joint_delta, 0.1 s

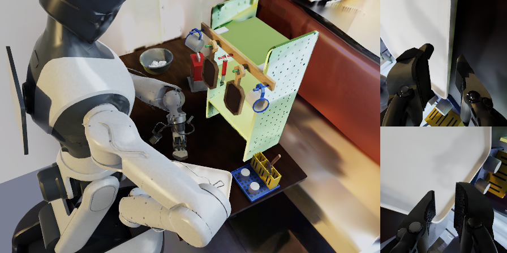R joints 4 -23 -91 -135 -135 34 68, 179 -263 73, 72 20 -66, 61 25 75, 19. L joints 57 -75 -33 -88 -159 -8 64, 265 -92 42, -21 -64 -74, 49 59 -64, 21. Camera -40 -735 1077, 31 57 -76, 88 -47 0

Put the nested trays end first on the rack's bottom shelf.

R486541450529399480494499 L500499499502500501499499
